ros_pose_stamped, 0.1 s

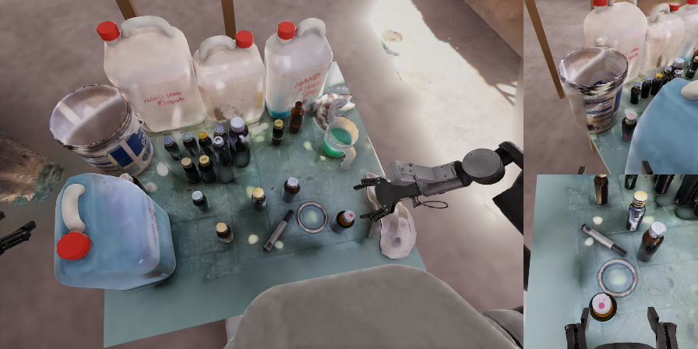R 287 -237 162, 10 70 -71, 99 -16 -1, 70. L 361 531 285, 71 -40 -58, -49 -87 1, 70. Camera 119 64 834, 40 -9 -91, -21 -98 0
right_pose: {position: {x: 0.2871, y: -0.2369, z: 0.1621}, orientation: {x: -0.704, y: -0.599, z: -0.287, w: 0.251}}
right_gripper: {position: 0.0704}
left_pose: {position: {x: 0.3614, y: 0.5309, z: 0.2851}, orientation: {x: 0.861, y: -0.221, z: 0.442, w: 0.121}}
left_gripper: {position: 0.0704}

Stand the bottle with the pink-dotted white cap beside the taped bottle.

right_pose: {position: {x: 0.2720, y: -0.2137, z: 0.1536}, orientation: {x: -0.672, y: -0.649, z: -0.255, w: 0.250}}
